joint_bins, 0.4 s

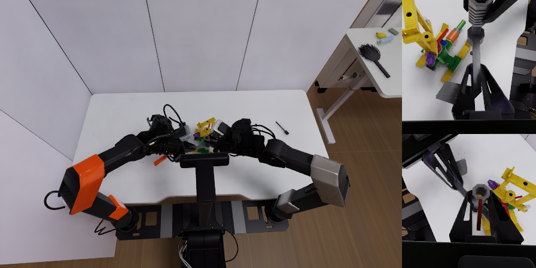R joints 56 82 -70 16 0 -4, 213 -25 239, 46 73 -51, 85 -53 2, 20. L joints -48 86 -69 22 -21 20, 202 28 195, 17 -77 -62, -97 -23 2, 10. Camera -144 24 921, 49 -3 -87, -5 -100 1

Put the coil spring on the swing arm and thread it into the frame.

128 127 136 120 128 128 0 127 128 128 129 130 127 0
